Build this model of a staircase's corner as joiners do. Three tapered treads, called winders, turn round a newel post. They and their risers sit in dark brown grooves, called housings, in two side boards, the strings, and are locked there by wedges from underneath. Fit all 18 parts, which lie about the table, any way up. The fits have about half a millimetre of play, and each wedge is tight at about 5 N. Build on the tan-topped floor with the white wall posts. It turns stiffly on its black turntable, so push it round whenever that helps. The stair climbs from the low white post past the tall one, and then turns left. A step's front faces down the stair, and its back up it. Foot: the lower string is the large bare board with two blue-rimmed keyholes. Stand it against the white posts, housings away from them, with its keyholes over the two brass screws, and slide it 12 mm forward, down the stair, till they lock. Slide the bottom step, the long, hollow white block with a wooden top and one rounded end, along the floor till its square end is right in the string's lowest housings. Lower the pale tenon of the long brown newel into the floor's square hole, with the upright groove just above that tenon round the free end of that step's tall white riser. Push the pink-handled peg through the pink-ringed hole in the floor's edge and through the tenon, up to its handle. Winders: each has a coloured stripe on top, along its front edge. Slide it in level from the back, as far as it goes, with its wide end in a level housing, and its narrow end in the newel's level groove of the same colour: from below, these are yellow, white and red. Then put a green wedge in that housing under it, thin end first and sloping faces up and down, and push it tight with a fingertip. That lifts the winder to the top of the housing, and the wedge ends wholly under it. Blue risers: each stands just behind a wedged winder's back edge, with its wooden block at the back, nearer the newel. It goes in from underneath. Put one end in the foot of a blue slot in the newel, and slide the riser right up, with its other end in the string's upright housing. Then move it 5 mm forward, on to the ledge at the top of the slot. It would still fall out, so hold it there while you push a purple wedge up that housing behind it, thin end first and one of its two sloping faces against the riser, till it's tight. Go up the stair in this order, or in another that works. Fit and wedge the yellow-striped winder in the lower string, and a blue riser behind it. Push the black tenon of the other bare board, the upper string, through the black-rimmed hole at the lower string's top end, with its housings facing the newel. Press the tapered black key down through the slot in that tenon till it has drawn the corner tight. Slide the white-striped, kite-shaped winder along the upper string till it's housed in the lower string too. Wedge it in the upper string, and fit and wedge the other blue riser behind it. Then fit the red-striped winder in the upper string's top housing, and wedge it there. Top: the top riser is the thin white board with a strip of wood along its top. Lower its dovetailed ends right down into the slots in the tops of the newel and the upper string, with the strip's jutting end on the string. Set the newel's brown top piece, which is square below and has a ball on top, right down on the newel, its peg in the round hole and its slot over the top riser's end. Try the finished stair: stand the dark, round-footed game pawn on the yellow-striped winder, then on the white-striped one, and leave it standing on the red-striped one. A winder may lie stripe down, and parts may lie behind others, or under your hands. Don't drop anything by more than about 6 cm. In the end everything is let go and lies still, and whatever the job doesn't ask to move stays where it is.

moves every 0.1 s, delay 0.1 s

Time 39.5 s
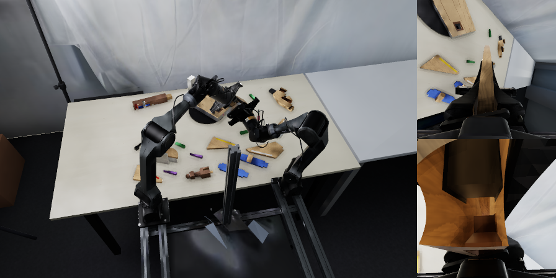C552 R531730483468508595570435529018 L527721469553575540570435530018

L500500507
R499499499 L500500507
R499499499 L500500507
R499499499501499499514 L500500507
R499499499501499499513 L500499507
R499499499501499499508 L500499506
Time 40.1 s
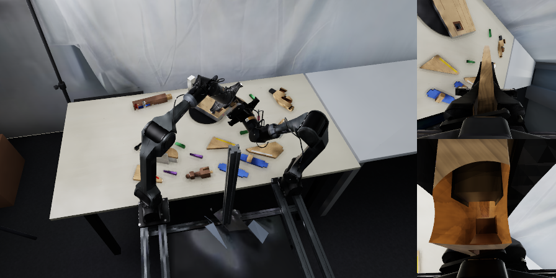C552 R530729482467506594569433528025 L527722470552576539570436531018

R503505502497501501500 L500490502503500498490
R506506503496502502500 L500487500503500498490
R507506504496503502500 L500487500503500498490
R507506504496503502500 L500487500503500498490
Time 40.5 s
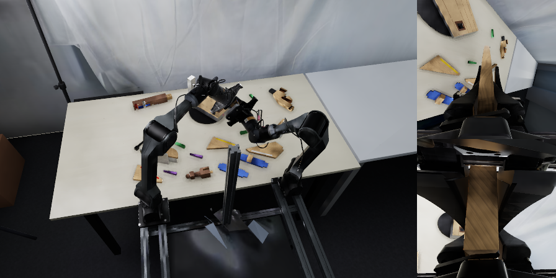C552 R528728481465504593566431528030 L527725471551577539570437533018

R507507504496503503500 L500486499503500498490
R514519497490505503500 L499486499503500498490
R521531491485507504500 L500487499503500498490
R525536490483508503500 L499486500503500498490
R524534488485506502500 L498485500504500498490
R522527485488505501500 L498482500504500497490
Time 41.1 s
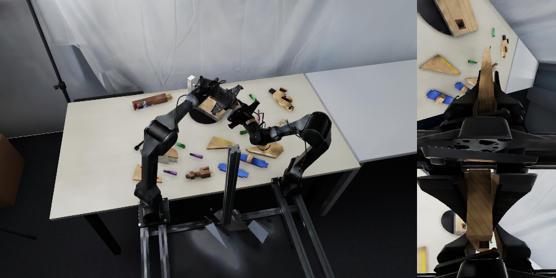C552 R531730477467509594570435530030 L528726471551577538571438533018

R517523489490504501500 L497466506510501495490
R515521496491504500500 L497451512515502493490
R513520500492504500500 L498449512516503492490
R511520501492504500500 L499438516519503490490
